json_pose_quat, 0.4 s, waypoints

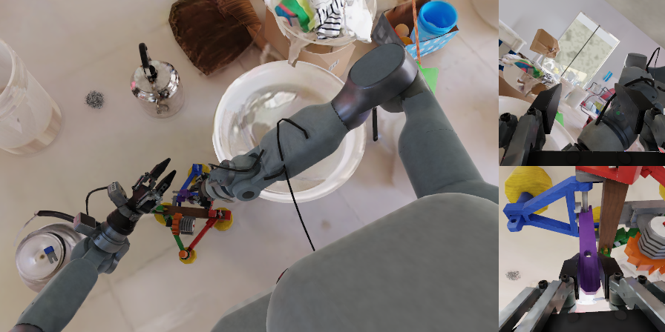R 403 118 192, 30 48 -83, -87 50 -2, 20. L 421 125 409, 30 -89 34, -80 -4 60, 59. Camera 110 68 1198, 28 -14 -95, -44 -90 0
{"right": {"position": [0.403, 0.118, 0.192], "rotation": [0.260, -0.481, 0.826, 0.137], "gripper": 0.020}, "left": {"position": [0.421, 0.125, 0.409], "rotation": [0.674, 0.554, -0.155, 0.463], "gripper": 0.059}}

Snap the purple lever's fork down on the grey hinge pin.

{"right": {"position": [0.404, 0.119, 0.191], "rotation": [0.253, -0.482, 0.828, 0.134], "gripper": 0.009}, "left": {"gripper": 0.060}}
